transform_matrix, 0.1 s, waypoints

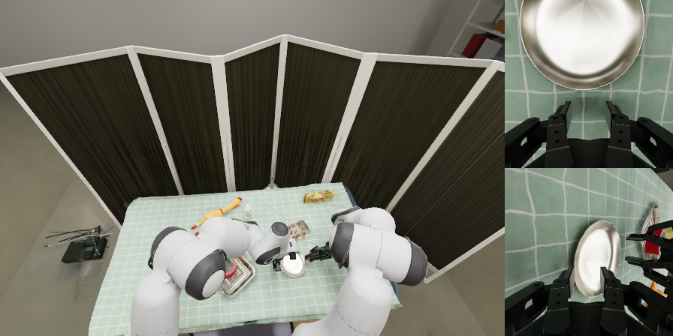R 400 -314 52, -5 75 -66, -2 66 75, 32. L 387 -139 36, -1 0 -100, -100 -6 1, 40. Camera -58 -17 1161, 70 -2 -71, -4 -100 0
right matrix: -0.999 -0.021 -0.049 0.400 -0.051 0.658 0.751 -0.314 0.016 0.753 -0.658 0.052; gripper: 0.032
left matrix: 0.056 -0.998 -0.009 0.387 -0.998 -0.056 -0.002 -0.139 0.001 0.009 -1.000 0.036; gripper: 0.040

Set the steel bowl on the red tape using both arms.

right matrix: -0.998 -0.038 -0.045 0.404 -0.058 0.662 0.747 -0.317 0.002 0.749 -0.663 0.036
left matrix: 0.062 -0.998 0.001 0.393 -0.998 -0.062 -0.012 -0.146 0.012 0.000 -1.000 0.024
